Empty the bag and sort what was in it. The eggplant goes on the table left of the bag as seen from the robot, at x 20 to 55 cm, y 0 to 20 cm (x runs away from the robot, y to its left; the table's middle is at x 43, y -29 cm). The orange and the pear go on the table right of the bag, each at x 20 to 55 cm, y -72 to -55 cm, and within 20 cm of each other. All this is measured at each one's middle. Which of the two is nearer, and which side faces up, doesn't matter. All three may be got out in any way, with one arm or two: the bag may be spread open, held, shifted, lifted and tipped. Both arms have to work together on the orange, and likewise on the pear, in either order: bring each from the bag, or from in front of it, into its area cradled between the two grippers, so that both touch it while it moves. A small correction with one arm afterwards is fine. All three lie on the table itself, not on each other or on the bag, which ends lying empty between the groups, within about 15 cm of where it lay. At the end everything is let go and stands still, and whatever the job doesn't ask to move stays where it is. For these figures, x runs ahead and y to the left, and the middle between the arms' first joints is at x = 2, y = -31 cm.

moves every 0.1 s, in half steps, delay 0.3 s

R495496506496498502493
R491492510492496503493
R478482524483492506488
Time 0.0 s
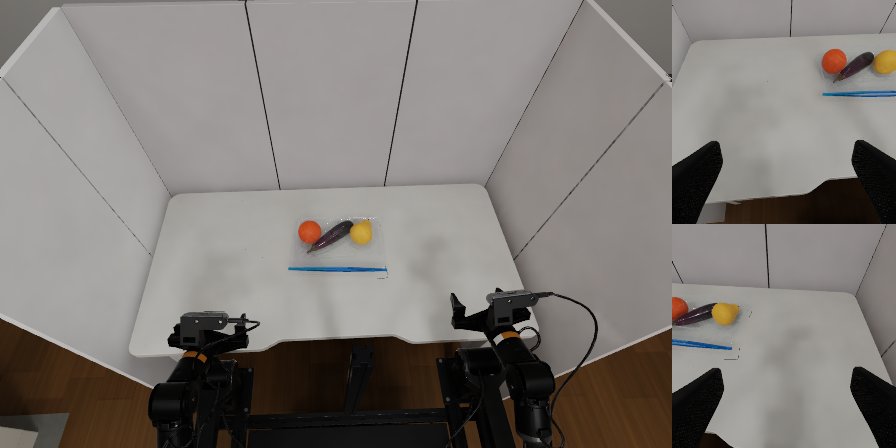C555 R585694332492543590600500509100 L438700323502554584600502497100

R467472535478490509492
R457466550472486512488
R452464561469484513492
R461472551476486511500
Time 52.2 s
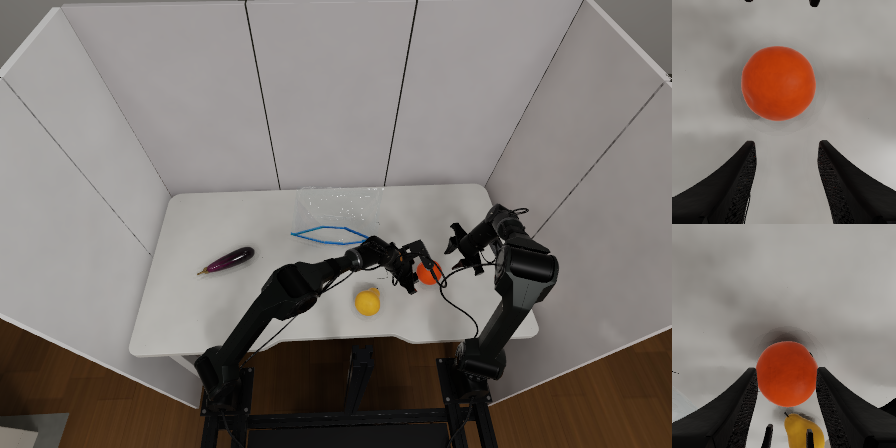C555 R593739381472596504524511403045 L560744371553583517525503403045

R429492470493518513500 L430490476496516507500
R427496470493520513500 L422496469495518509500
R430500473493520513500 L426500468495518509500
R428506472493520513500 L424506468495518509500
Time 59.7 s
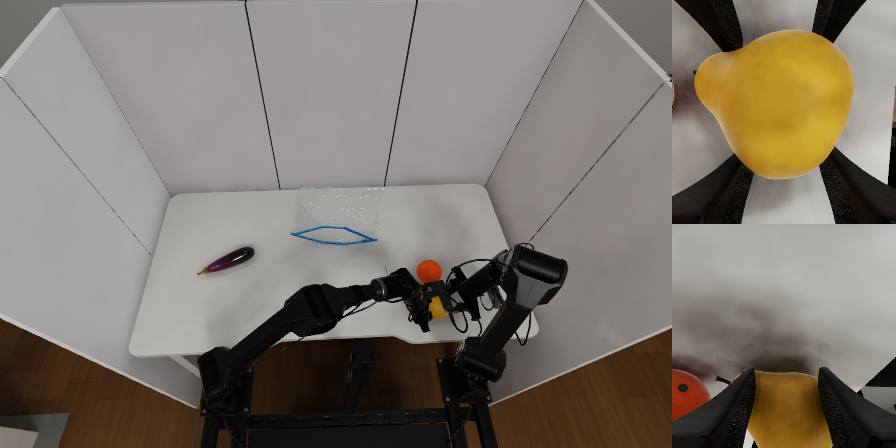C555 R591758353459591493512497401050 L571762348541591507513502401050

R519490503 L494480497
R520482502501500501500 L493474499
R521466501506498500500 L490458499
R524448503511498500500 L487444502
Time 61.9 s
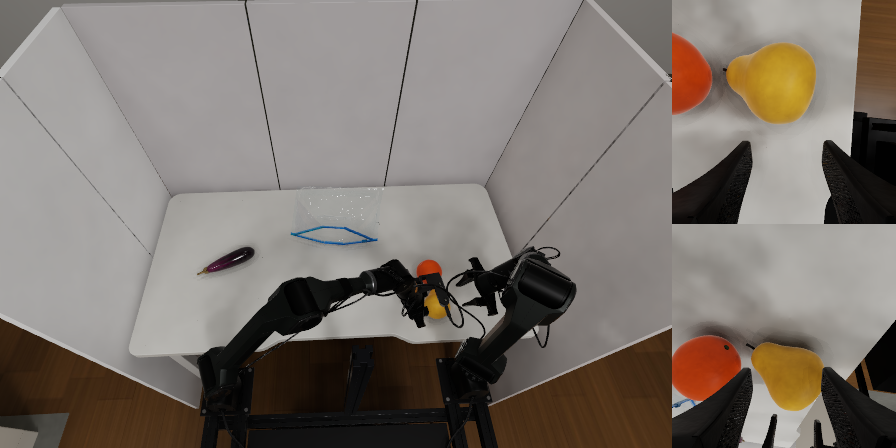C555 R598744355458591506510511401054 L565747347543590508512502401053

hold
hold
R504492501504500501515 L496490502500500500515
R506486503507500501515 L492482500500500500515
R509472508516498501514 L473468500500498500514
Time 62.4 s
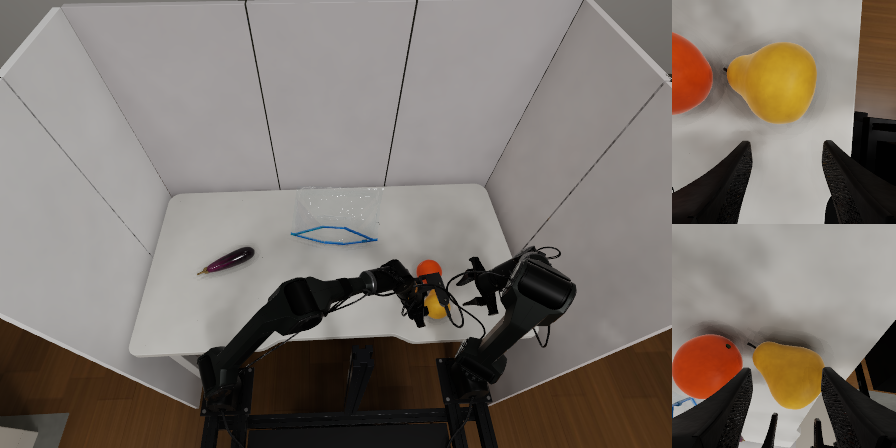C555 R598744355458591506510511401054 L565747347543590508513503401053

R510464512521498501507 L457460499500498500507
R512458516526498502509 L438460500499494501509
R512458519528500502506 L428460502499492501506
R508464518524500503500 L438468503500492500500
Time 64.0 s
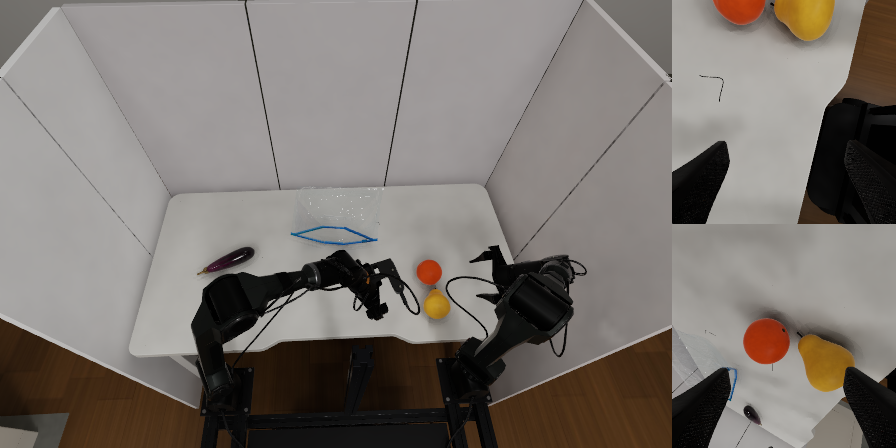C555 R605729360457583536510544411089 L531727346541590514528503404089

R502492510507500501500 L483500504
R502492510507500501500 L486500503
R500492508507500501500 L485500502501496499500
R500492508507500501500 L485502502
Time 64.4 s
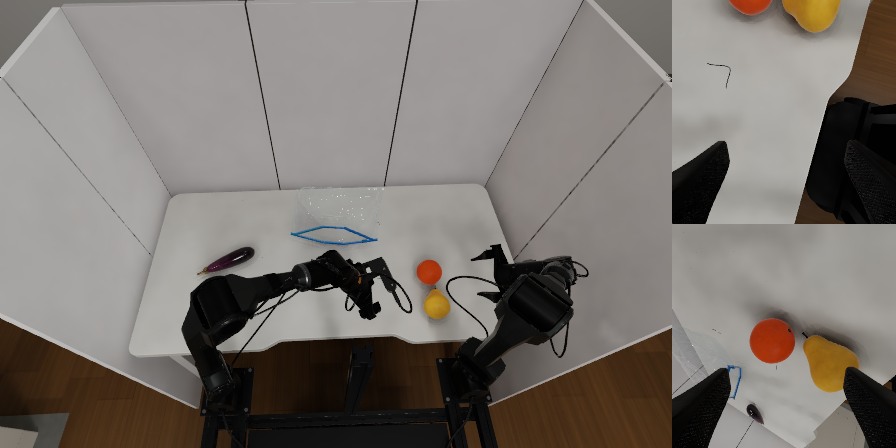C555 R605728361457582538510547412089 L526726346541590516531503405089

R500492508507500501500 L486502501
R500494508 L492504503
R500494508 L497504503
R499496507 L499506504
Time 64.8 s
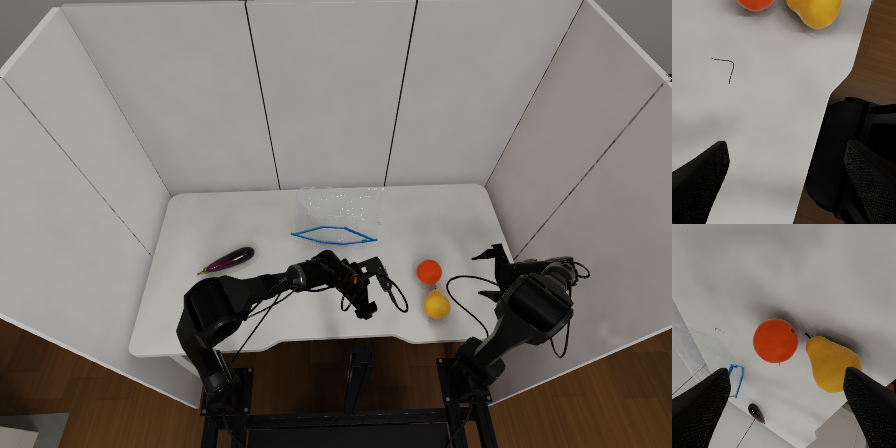C555 R606727361457581540510548413089 L524725346541590516532503405089

R499496507 L500506503
R499496507 L500506503
R499496507 L500506503
R499496507 L500506503
R499496507 L500506503
R499498504 L501504501
hold
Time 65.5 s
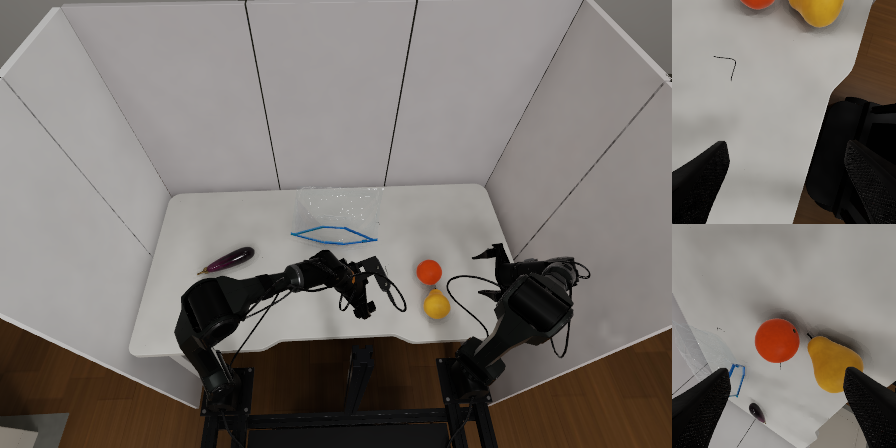C555 R606727362457581541510549414089 L523725346540590517533503405089

hold
hold
hold
hold
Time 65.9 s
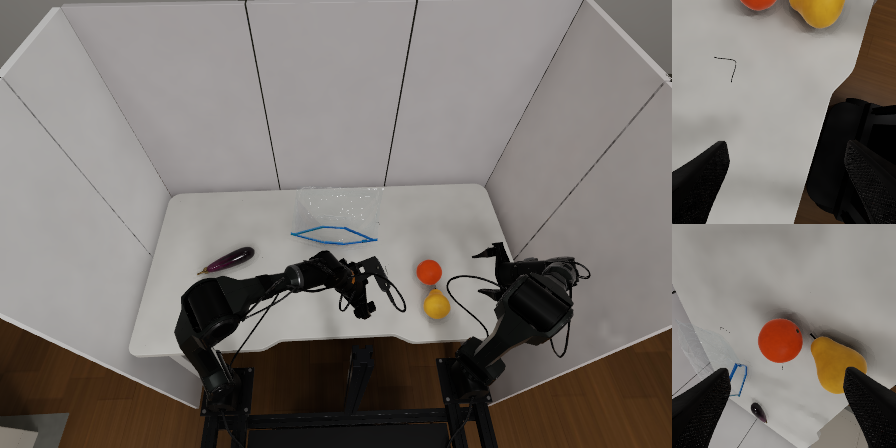C555 R606727362457580542510550414089 L523725346541590517533503406089

hold
hold
hold
hold
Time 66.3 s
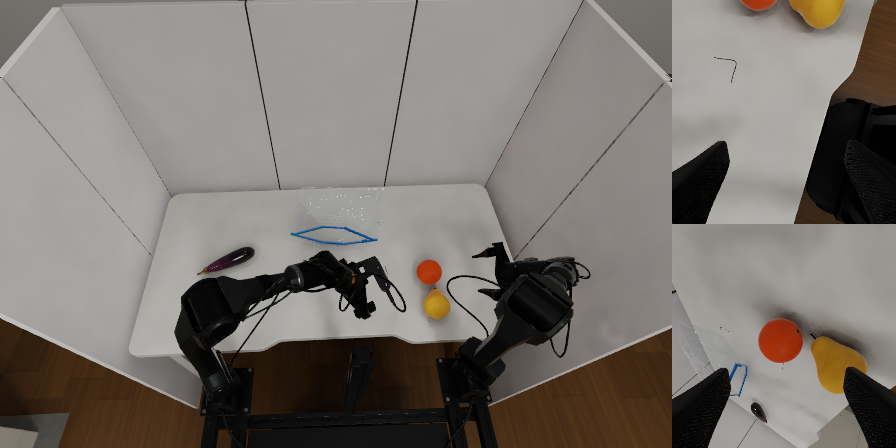C555 R606727362457580542510551414089 L523725346541590517533503406089

hold
hold
hold
hold
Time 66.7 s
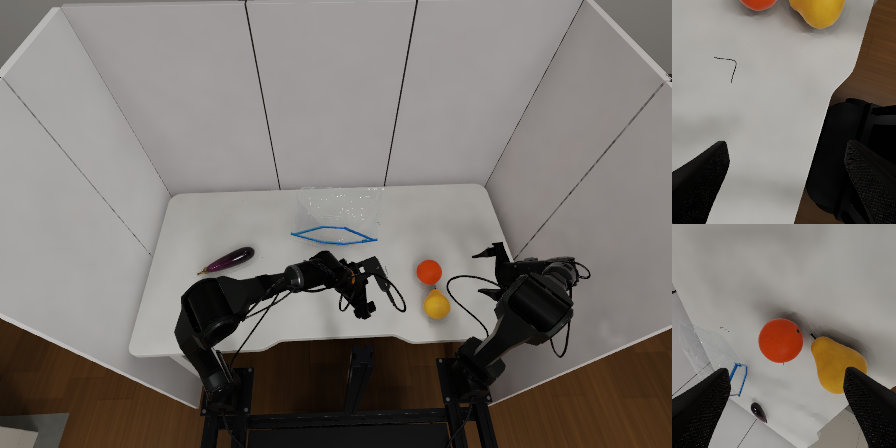C555 R606726362457580542510551414089 L523725346541590517533503406089

hold
hold
hold
hold
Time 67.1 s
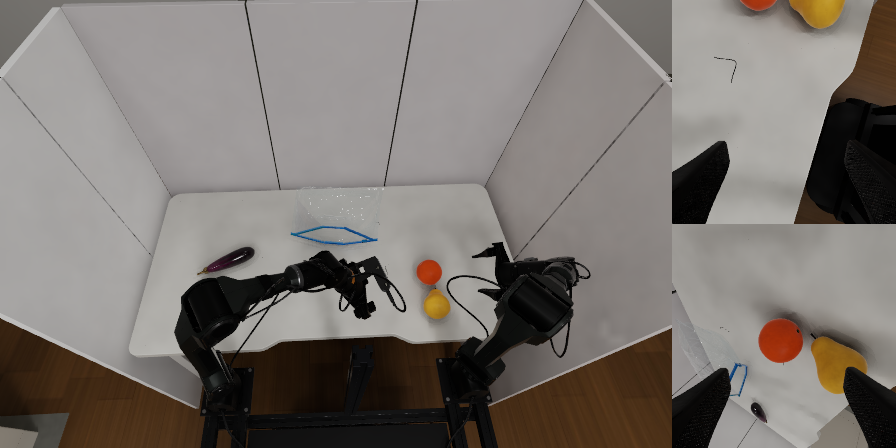C555 R606726362457580542510551414089 L523725346541590517533503406089

done
